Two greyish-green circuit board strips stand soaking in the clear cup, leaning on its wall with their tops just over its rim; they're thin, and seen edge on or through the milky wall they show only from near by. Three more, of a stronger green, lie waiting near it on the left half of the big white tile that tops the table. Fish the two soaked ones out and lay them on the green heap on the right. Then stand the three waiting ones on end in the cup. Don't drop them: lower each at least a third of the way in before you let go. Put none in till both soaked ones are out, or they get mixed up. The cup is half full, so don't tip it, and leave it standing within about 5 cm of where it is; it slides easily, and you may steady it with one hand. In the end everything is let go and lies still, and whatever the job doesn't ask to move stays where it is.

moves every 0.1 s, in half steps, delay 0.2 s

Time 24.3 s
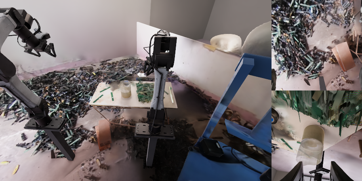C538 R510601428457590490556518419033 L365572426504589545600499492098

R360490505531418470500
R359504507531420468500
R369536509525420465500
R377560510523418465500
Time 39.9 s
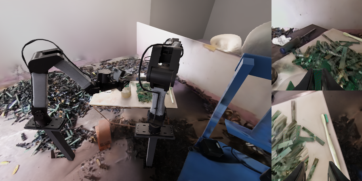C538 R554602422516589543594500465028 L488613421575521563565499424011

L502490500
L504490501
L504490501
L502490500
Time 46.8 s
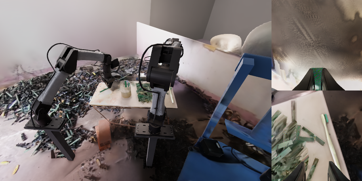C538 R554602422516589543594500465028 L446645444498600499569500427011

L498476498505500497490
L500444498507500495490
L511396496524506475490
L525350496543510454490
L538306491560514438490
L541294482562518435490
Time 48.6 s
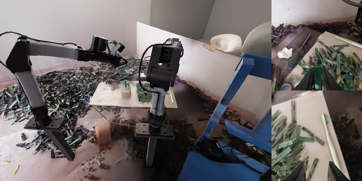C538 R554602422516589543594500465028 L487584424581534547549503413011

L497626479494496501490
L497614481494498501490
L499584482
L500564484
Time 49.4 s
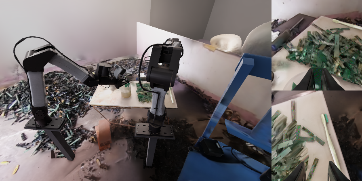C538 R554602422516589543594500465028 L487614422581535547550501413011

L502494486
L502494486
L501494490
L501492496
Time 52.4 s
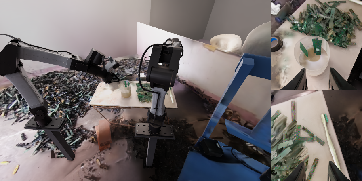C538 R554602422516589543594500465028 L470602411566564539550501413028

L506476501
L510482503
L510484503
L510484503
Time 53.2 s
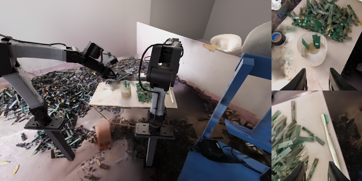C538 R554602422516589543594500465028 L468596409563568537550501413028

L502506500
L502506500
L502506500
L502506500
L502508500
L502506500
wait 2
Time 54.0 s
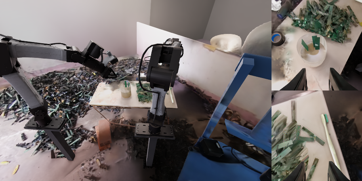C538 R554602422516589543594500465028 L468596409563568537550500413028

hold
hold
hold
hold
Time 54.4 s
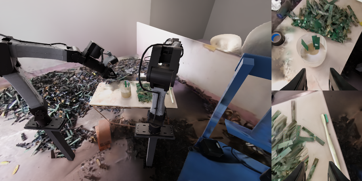C538 R554602422516589543594500465028 L468596409563568537550500413028

hold
hold
hold
hold
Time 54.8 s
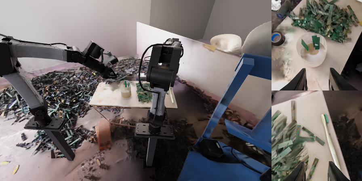C538 R554602422516589543594500465028 L468596409563568537550500413028

hold
hold
hold
hold
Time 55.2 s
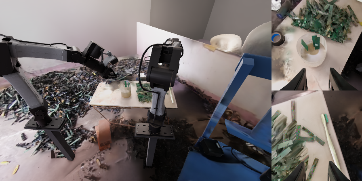C538 R554602422516589543594500465028 L468596409563568537550500413028

done
